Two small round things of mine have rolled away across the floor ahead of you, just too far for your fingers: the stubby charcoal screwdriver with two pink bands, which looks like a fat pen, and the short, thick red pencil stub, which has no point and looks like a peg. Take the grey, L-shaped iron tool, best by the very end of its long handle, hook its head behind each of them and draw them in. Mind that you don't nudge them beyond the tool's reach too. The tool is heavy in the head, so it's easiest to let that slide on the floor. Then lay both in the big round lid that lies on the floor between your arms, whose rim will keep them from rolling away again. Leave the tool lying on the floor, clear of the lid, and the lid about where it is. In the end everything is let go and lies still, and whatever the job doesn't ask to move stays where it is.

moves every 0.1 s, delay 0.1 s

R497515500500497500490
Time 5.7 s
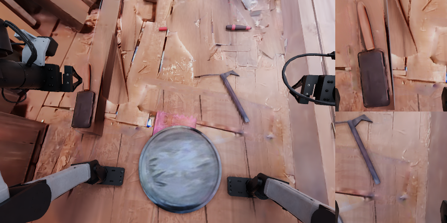C571 R595603299505588547600500490098 L418603312504589546600500490098

R494529499500494500490
R492535498500492500495
R489534497502490500489
R487534498503489501489
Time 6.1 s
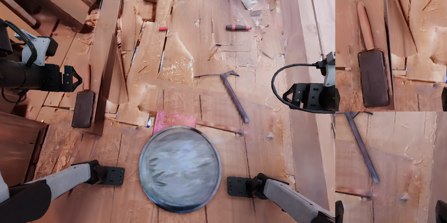C571 R595614299503589545600500494086 L418603312504589546600500490098

R487532498502489501495
R486534498502489501491
R486535499502488501491
R486533498502489501495
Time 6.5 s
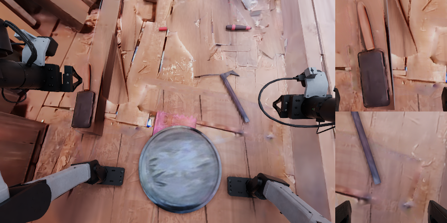C571 R593627298499589546600500503072 L418603312504589546600500490098

R486533499502488501490
R486535500503488501491
R486534499502488501500
R486535498502488501491
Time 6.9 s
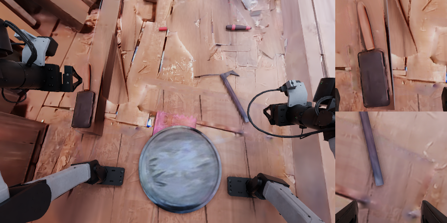C571 R590640298494589546599500512061 L418603312504589546600500490098

R486533499502488501491
R487531499502488501500
R489520500502491501500
R490517500502492501493
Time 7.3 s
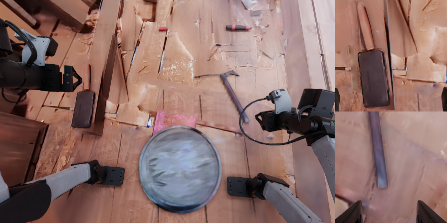C571 R587652297490588546598500521052 L418603312504589546600500490098

R491517501502492501493
R491518500501492502500
R491516500500493502500
R492512501501494502500
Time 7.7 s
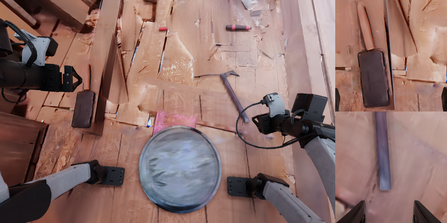C571 R586658297487588546596500527046 L418603312504589546600500490098

R493510501501495501500
R493509501501495501500
R493510501501496502500
R493510501501496502500
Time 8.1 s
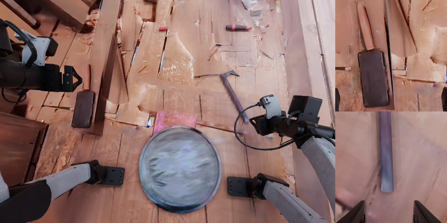C571 R585661297486588545596500529046 L418603312504589546600500490098

R494508501501496502500
R494504501501496502500
R495502501501497501500
R495501501
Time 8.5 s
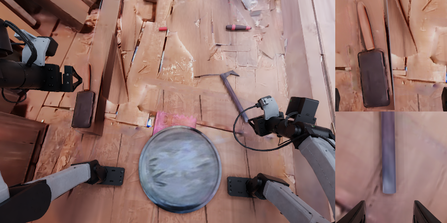C571 R585663296485588545595500531046 L418603312504589546600500490098

R496501501
R496500502
R496500501
R497500501
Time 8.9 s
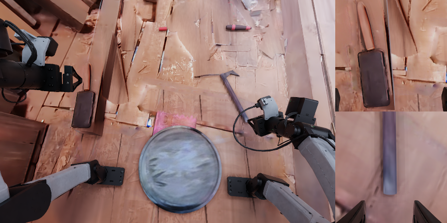C571 R584664297484588545595500532046 L418603312504589546600500490098

hold
hold
hold
hold
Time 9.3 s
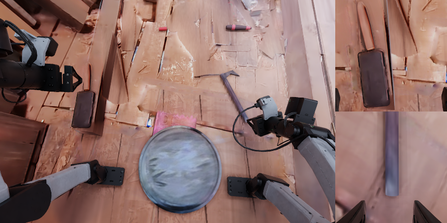C571 R584664297483587546594501533046 L418603312504589546600500490098

hold
R499510504
R498519509
R497526508
R498524505497501501500
R500519504498502501500
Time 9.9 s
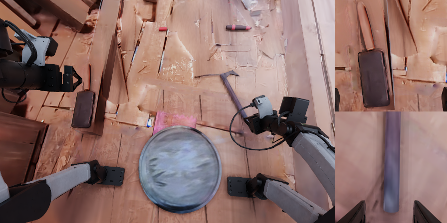C571 R583669300482587547593500535046 L418603312504589546600500490098

R501512502498503500500
R500510501498503500500
R501509502499503500500
R502510502499503500500
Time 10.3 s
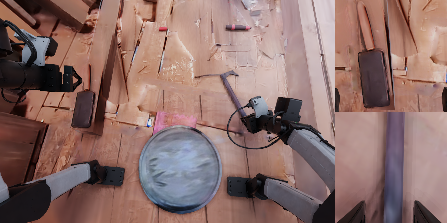C571 R582674302482587546593501536046 L418603312504589546600500490098

R502510501498503500500
R502509502498503500500
R502509502498503500500
R502508501499503499500
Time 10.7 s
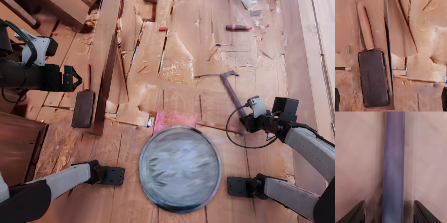C571 R582676303481587546593501536046 L418603312504589546600500490098

R503505500499503499500
R503503499499503499500
R504502499499503499500
R504502499499503499500
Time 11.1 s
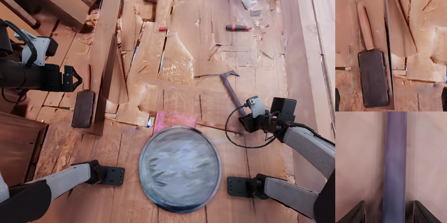C571 R581678303481587546593501536046 L418603312504589546600500490098

R504502499498503499500
R504501500499503499500
R503501500
R502500500
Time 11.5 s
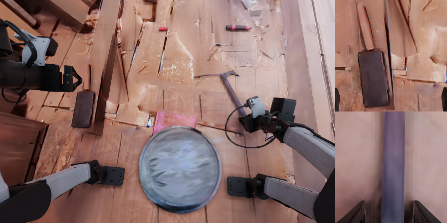C571 R582678303482587546594501535046 L418603312504589546600500490098

hold
R501500500499500500494
R501500500499500500494
R500500500500500500489
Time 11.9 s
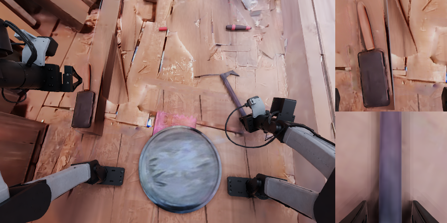C571 R582678303483587546594501534042 L418603312504589546600500490098

R500500500500500500489
R500500500500500500489
R500500500500500500489
R500500500500500500489
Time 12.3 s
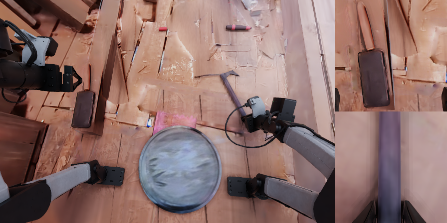C571 R582678303483587546594501533025 L418603312504589546600500490098

R500500500500500500489
R500500500500500500490
R500500500500499500494
R500500500500499500494
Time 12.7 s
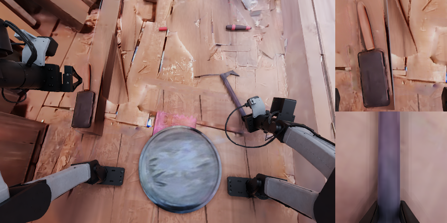C571 R582678303483587546594501533020 L418603312504589546600500490098

R500500500500500500494
R500500500500500500504
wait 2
R497485506501500500500
R495469512502501501500
R489460528507503501500
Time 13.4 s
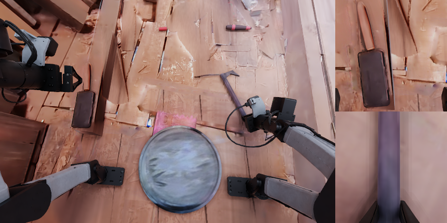C571 R582677303483588544594501533020 L418603312504589546600500490098

R483456544513504502500
R480459556517505503500
R481462561518506503500
R483469556517507503500
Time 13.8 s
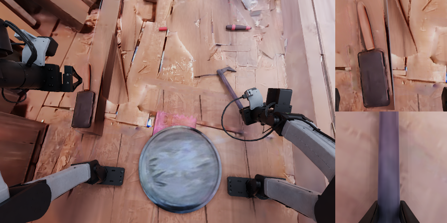C571 R577671311485586548595499531020 L418603312504589546600500490098

R484473554516507503500
R483474556517507503500
R483476556516507503500
R483476555516507503500
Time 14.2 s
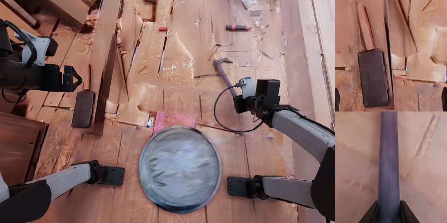C571 R572669325486580558596497527020 L418603312504589546600500490098

R484476555516507502500
R484475555517507502500
R483475556517507502500
R484475556517507502500
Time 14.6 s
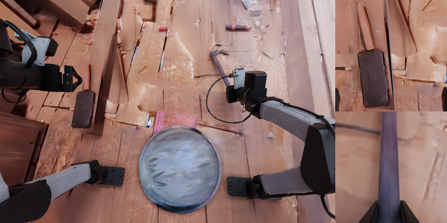C571 R566670339488574566597495522020 L418603312504589546600500490098

R484475555517507502500
R484477554517507501500
R484479554517507501500
R485480551516507501500
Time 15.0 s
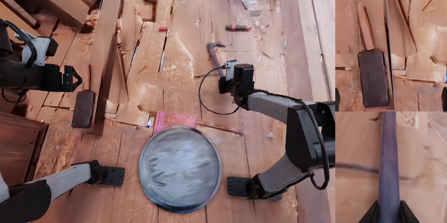C571 R560671352491567574598493517020 L418603312504589546600500490098

R491478539514506501500
R493479534513505501500
R494480532512505501500
R493481532512505501500
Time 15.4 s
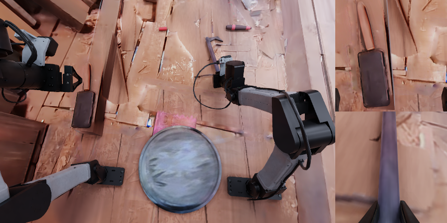C571 R557673361494562578599492514020 L418603312504589546600500490098

R493480529512504501500
R493480526511504501500
R494479524510503501500
R494479523510503502500
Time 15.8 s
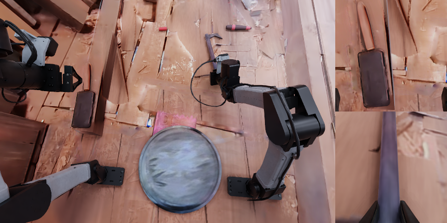C571 R555675366497559581599490511020 L418603312504589546600500490098

R495479522510503502500
R494479522510503502500
R494479521510502501500
R495478518509502501500
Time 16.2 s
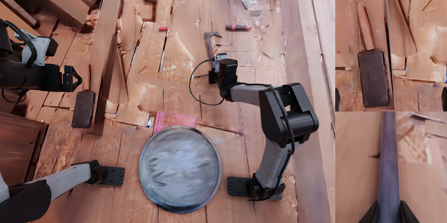C571 R555676369497557582599490510020 L418603312504589546600500490098

R496477516508502501500
R497476515508502502500
R497476515508502502500
R497476514508502502500
R497476514508502502500
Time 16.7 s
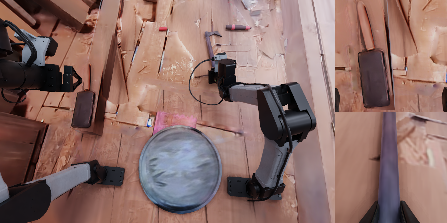C571 R554676370498557582599490509020 L418603312504589546600500490098

R497477513508501501500
R498481510506501501500
R499488505504501501500
R500492502
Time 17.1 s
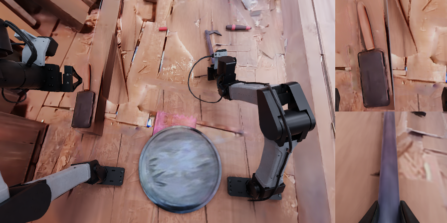C571 R553672373498552585599490508020 L418603312504589546600500490098

R500494502
R500496501
R500496500
R500496500
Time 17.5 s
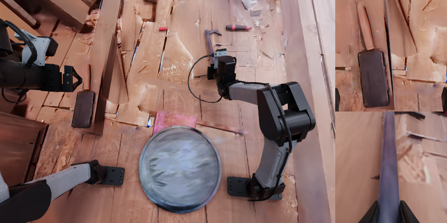C571 R553672373498551586599491507020 L418603312504589546600500490098

R500497500
R500497500
R501497500
R501497500
R501497500
R500497500
R501497500
R500497500
R502498515
R503498530
R502500532
R505516533497499499500
R508531532493499498500
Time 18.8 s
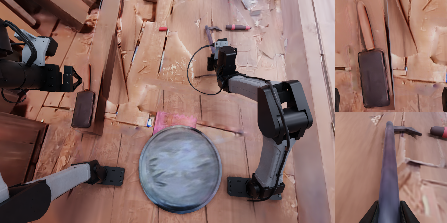C571 R552663383498545589600492506020 L418603312504589546600500490098

R507534525493498498500
R508535521493498498500
R509535522492498498500
R517535519492499498500
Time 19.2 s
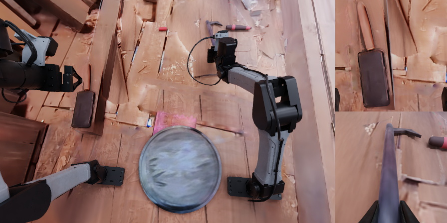C571 R554662393500545589600492504020 L418603312504589546600500490098

R525535512493501498500
R531536502492502498500
R533537496491503498500
R531537494491503498500
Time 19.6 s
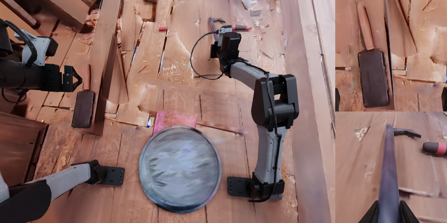C571 R559662398501545589600493503020 L418603312504589546600500490098

R525537492491503498500
R522537490490502498500
R519538488490502498500
R519538487489502498500
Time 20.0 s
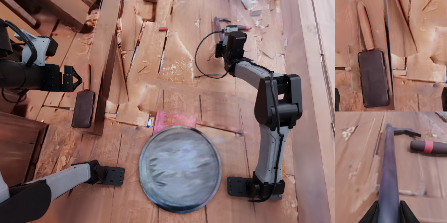C571 R565663398503545589600492500020 L418603312504589546600500490098

R520538486489503498500
R522538485488503498500
R523538484488503499500
R524538483488504499500
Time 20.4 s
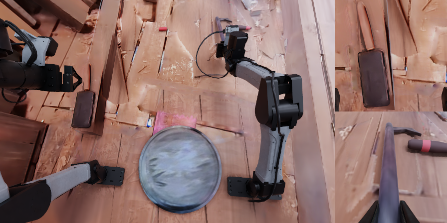C571 R566663398504546589600492500020 L418603312504589546600500490098

R522538484488504498500
R520537484488503498500
R517536484488503498500
R516536484489503498500
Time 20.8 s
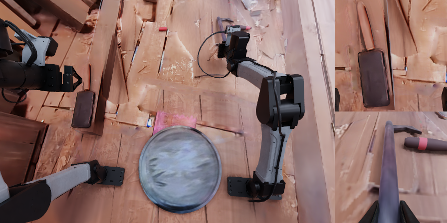C571 R568663398504547588600493499020 L418603312504589546600500490098

R516536485489503498500
R516536485489503498500
R514533486490503498500
R511527490493502498500
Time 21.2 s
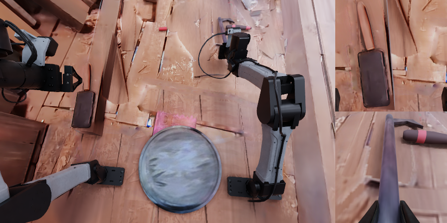C571 R570667396505551586600492499020 L418603312504589546600500490098

R507518494496501499500
R502512497497501499500
R501510498
R500508499
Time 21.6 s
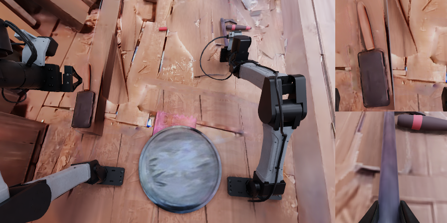C571 R572670394506554584600492498020 L418603312504589546600500490098

R499507500
R499507500
R499507500
R499506500
R499505500
